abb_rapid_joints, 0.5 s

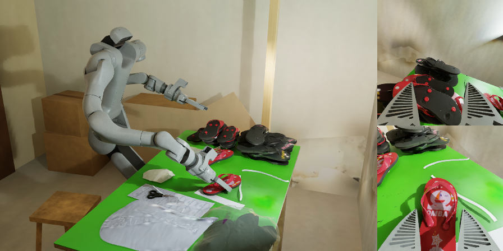R joints -51 -48 -24 -84 15 -26 55, 585 -199 25, 37 60 -71, 85 -52 0, 98. L joints 142 -18 -9 -168 -17 30 -11, 355 264 222, 93 1 -36, 13 -94 31, 119. Camera 965 -1667 859, -32 88 -34, 94 34 0
T_ROB_R: MoveAbsJ [-50.9,-48.1,-24.1,-84.3,15.4,-26.1,54.8], vmax, fine, tool0;
T_ROB_R: g_MoveTo 98.4;
T_ROB_L: MoveAbsJ [141.5,-18.3,-9.0,-167.7,-16.8,30.5,-11.0], vmax, fine, tool0;
T_ROB_L: g_MoveTo 118.5;

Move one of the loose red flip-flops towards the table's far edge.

T_ROB_R: MoveAbsJ [-51.1,-48.1,-24.1,-84.4,15.4,-26.1,54.7], vmax, fine, tool0;
T_ROB_R: g_MoveTo 35.7;
